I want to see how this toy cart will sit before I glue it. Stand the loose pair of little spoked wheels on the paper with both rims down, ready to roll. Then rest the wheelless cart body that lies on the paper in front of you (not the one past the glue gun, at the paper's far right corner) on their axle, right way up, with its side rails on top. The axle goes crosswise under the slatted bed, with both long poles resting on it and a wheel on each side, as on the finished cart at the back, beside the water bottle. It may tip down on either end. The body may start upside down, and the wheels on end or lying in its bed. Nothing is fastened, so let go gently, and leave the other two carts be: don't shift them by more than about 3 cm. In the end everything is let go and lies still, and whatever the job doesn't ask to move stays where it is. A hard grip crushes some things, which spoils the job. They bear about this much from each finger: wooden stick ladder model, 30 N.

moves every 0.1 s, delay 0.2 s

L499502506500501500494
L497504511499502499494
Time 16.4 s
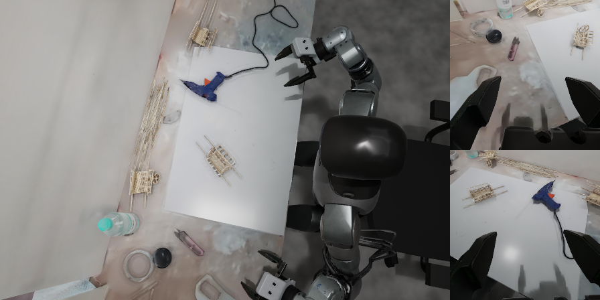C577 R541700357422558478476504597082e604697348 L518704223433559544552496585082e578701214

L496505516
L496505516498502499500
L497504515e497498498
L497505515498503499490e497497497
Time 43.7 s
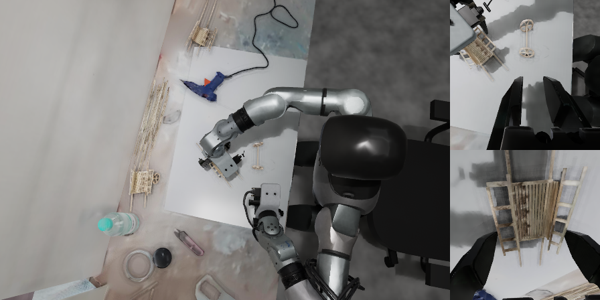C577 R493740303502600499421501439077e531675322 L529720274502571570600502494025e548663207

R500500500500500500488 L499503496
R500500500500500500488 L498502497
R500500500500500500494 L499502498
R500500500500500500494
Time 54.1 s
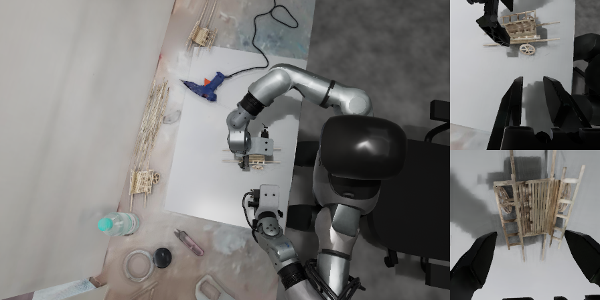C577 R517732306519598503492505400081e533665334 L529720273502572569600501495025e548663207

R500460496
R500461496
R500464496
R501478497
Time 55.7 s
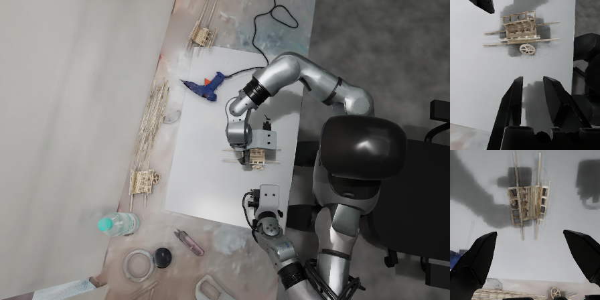C577 R517714305520598502492504400081e535655335 L529720273502572569600501495025e548663207

hold
hold
hold
hold
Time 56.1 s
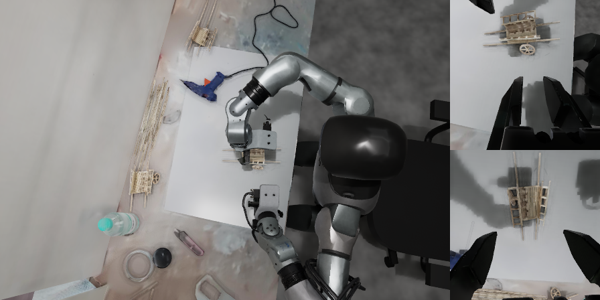C577 R517714305520598502492504400081e535655335 L529720273502572569600501495025e548663207

hold
hold
hold
hold
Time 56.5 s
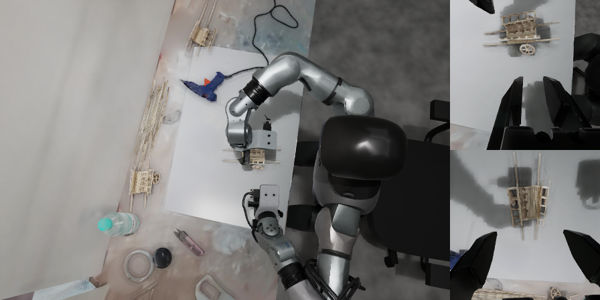C577 R517714305520598502492504400081e535655335 L529720273502572569600501495025e548663207

done
